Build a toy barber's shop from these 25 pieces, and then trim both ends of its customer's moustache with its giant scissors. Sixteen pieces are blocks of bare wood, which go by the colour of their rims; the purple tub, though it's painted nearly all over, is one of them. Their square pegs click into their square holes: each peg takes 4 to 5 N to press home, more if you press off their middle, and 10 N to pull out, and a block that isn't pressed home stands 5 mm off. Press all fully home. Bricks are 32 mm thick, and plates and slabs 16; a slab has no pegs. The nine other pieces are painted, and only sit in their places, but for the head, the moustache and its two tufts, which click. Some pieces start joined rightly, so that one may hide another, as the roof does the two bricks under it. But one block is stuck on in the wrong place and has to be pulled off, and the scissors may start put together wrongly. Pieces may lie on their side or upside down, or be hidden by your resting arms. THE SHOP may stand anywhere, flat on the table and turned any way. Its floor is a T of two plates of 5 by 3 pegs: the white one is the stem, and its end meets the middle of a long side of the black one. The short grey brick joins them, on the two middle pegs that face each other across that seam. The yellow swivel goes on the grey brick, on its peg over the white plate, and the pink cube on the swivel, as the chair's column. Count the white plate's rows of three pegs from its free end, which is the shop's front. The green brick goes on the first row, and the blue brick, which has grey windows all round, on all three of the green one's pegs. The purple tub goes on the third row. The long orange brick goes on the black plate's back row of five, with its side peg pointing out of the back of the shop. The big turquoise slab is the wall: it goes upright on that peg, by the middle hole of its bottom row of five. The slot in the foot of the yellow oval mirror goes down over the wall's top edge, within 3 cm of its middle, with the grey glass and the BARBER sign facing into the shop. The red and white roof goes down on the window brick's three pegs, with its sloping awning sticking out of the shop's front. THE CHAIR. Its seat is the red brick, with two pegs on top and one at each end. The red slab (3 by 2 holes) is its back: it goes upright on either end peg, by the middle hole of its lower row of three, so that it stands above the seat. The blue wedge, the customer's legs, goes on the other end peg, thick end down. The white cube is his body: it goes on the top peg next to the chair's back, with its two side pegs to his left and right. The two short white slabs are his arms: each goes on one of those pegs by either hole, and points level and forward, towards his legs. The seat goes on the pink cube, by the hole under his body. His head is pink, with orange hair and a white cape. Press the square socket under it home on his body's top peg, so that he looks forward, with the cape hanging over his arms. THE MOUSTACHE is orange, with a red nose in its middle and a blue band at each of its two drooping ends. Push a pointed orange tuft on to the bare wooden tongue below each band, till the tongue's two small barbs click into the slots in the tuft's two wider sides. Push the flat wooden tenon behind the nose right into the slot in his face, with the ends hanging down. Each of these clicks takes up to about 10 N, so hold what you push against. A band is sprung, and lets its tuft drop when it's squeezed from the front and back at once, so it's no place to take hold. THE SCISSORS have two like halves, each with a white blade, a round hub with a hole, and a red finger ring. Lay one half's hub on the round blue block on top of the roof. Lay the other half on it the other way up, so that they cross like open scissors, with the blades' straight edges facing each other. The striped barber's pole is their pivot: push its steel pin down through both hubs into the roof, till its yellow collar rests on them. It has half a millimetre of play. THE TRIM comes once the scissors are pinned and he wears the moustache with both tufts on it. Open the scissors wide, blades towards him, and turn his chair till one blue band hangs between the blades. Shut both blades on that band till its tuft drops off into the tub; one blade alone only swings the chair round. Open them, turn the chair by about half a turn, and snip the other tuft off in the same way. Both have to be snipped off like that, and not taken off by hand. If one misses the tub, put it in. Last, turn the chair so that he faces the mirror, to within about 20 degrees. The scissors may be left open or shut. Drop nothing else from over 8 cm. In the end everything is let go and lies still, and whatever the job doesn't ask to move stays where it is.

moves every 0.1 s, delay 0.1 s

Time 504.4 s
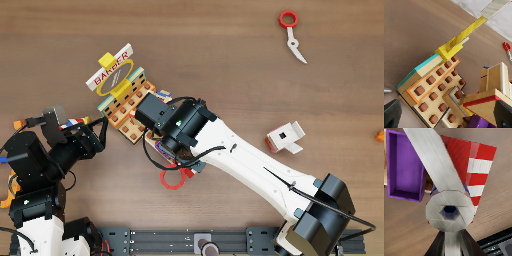C572 R500688294503600505585500447015 L446682313536547581582443497079

R499507499
R499505500
R499502500
hold
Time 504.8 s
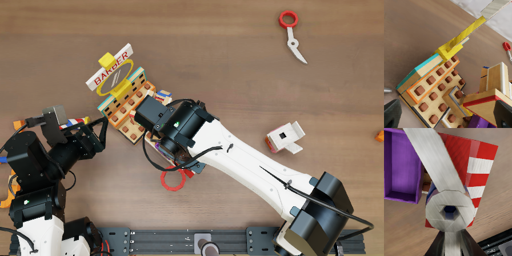C572 R500690293504600504585499447015 L446682313536547581582443497079

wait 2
R500501500500500499514
R500501499499500499512
R500501499499500499511
hold
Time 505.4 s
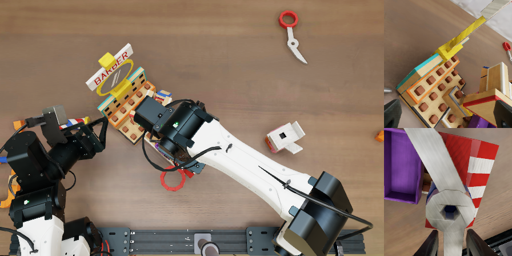C572 R500691293504600504585499447026 L446682313536547581582443497079

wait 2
R502494499
R503489498
R502486498
R501484499
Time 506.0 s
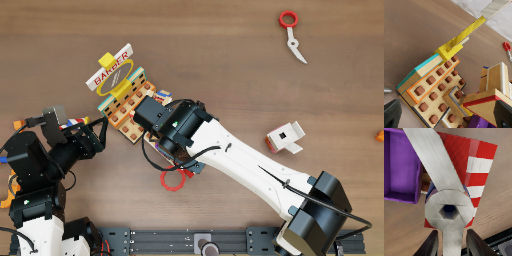C572 R500690293505600504585498447026 L446682313536547581582443497079

R500482499
R500481499
R501481498
R503481496
